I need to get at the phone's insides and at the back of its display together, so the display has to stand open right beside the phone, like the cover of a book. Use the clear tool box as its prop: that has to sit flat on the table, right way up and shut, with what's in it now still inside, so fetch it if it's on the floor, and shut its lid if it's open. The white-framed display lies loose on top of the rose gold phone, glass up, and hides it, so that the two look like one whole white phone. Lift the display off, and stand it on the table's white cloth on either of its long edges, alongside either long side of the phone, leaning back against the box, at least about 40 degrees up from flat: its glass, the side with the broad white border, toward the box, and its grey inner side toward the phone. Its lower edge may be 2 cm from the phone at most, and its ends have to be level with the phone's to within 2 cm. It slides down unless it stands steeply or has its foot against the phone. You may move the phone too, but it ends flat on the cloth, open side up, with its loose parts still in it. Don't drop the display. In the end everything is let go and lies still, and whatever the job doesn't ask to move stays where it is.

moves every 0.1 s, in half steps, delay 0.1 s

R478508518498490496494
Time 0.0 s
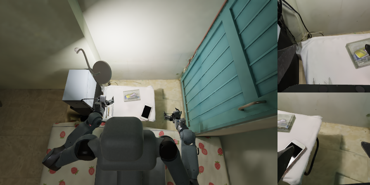C568 R565796334477557578596500529102e576741185 L433795365512556582599499486101e364759235

R453516535495480494494
R442516544497476494495
R444518544497476494492e589508575
R444520544495476494493e594500586
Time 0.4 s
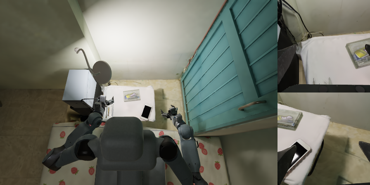C568 R557799340469560574591497541095e587744195 L433795365512556582599499486101e364759235

R444520540495476494495
R444520542495476494492
R444520544495476492493e576494610
R446518544495476492495e575482617
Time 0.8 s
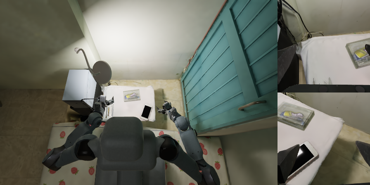C568 R545803349460564566583495556086e602745213 L433795365512556582599499486101e364759235

R446522540495476492492
R446522542495476492493
R448520544495476494495e537490619
R449518546495476494493e525496616
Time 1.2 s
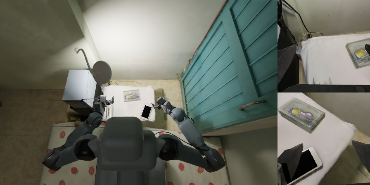C568 R534806357453568556572493569078e613745236 L433795365512556582599499486101e364759235

R451522546495476492494
R446520544495478492495
R445518546495478494492
R445516548497476494493e478528599
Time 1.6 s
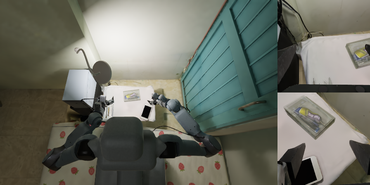C568 R523811365448572545559493581070e614749256 L433795365512556582599499486101e364759235

R449518548497478492495e478516599
R451518548495478492492
R445520546495476494493
R451520548495478492495
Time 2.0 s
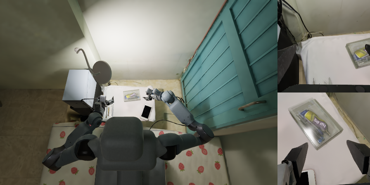C568 R512814374444576534544493590061e608754275 L433795365512556582599499486101e364759235

R449520546495478492493
R447518548495478492494
R451520548495478494495e454490593
R451520548495478494492e450484592
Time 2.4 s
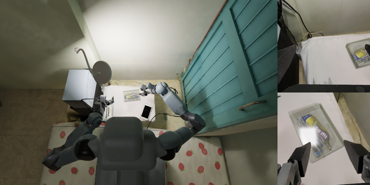C568 R501818382443579522528494596054e599756293 L433795365512556582599499486101e364759235

R453524547495478492493
R453522545497478492495
R457528545495476490492
R460532542495476490493
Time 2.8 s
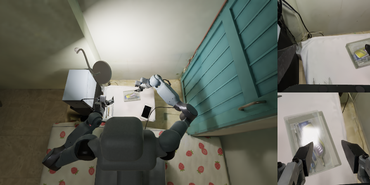C568 R490822390444582510511496599046e587754310 L433795365512556582599499486101e364759235

R466530538495480492495
R488520523497492494500
R499524512498494496482
R501530506498490496482
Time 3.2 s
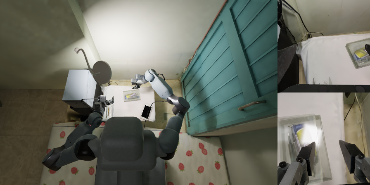C568 R484826396447585501499498600038e575752321 L433795365512556582599499486101e364759235

R496532504498488496487
R498526504498492496500
R500520504498494496500
R500516502500494498500
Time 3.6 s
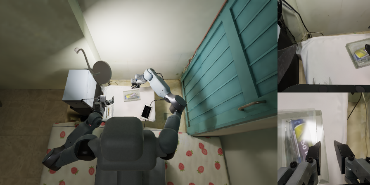C568 R483832397449586496492500600022e570751324 L433795365512556582599499486101e364759235

R498514504500494498500
R500516502
R498514502498496498500
R500512502
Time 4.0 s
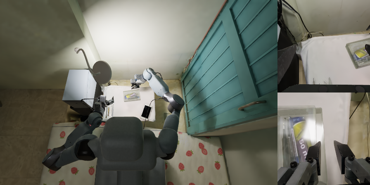C568 R483835397450586494488500599022e567751326 L433795365512556582599499486101e364759235

R500506502
hold
hold
hold
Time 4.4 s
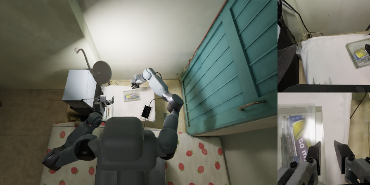C568 R483836397450586493488501599022e565751326 L433795365512556582599499486101e364759235

R500522498502498498500
R500538498
R499540494
R502536496
R502528498
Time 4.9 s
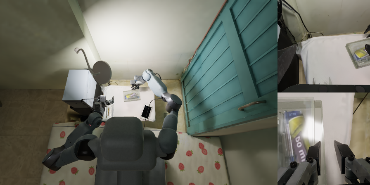C568 R483841397451587493487500599022e563753326 L433795365512556582599499486101e364759235

R500522498
R502520496
R500518496
R499518494
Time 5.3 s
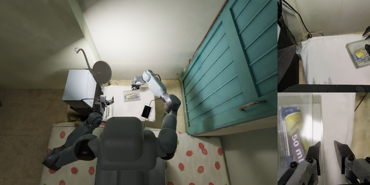C568 R483845397451587494487500599022e562754326 L433795365512556582599499486101e364759235

R500514496
R501514494500498500487
R501514492500498500487
R501512490498500500491
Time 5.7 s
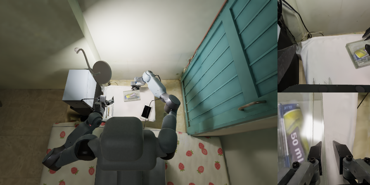C568 R483847397451587493486500599015e561755326 L433795365512556582599499486101e364759235

R499508492498500500489
R500504496500500500491
R498502498
R498502496
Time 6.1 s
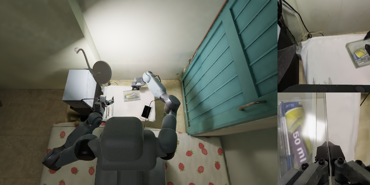C568 R483848396451587493486500599003e561755325 L433795365512556582599499486101e364759235

R500502496
R500502498
hold
hold
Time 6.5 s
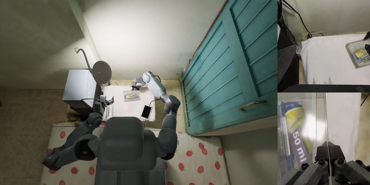C568 R483848396451587493486500599003e563755324 L433795365512556582599499486101e364759235

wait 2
R507488473500512500498
R515474448500524500498
R505474455500514502498
R491478451500514504498
R498482444502526504498
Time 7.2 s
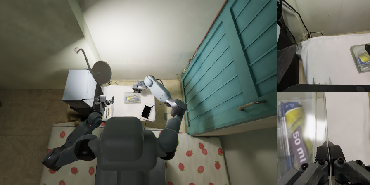C568 R487846389452587499499501600003e574758317 L433795365512556582599499486101e364759235

R507494449500518502498
R496490448500516504498
R499482456502522504498
R509490449500518502498
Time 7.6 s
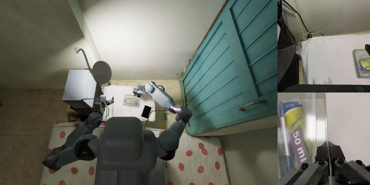C568 R489846379452587508516500599003e583762306 L433795365512556582599499486101e364759235

R497492458500514504498
R497492470502514504498
R501496472500510502498
R500494478500508502498
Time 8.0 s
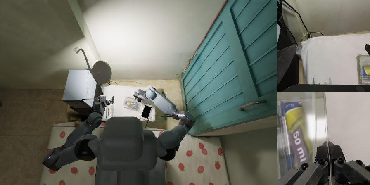C568 R491847371453587513527500596003e589765297 L433795365512556582599499486101e364759235

R499492488500508502498
R499498490
R501502494502502500498
R497502494
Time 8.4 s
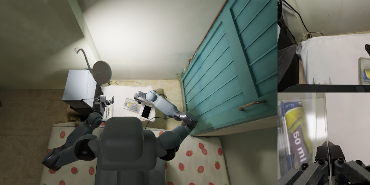C568 R492848368453587515532501595003e592763295 L433795365512556582599499486101e364759235

R497502492500504502498
R499504494
R499502494
R499502494e505492506
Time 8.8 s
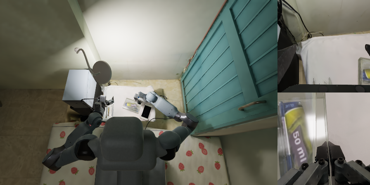C568 R492848368453587517534500594003e593763294 L433795365512556582599499486101e364759235

R499502494e505492506
R499502494
R500502496
R500502496
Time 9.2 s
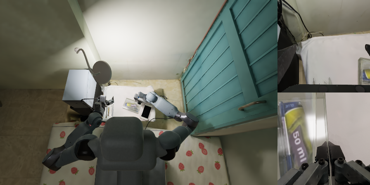C568 R491848368453586517534500594003e593762295 L433795365512556582599499486101e364759235

R500502496
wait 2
R502500500500500500514
R502500504500500500509
R502500504500500500506
R501494510
R497492510
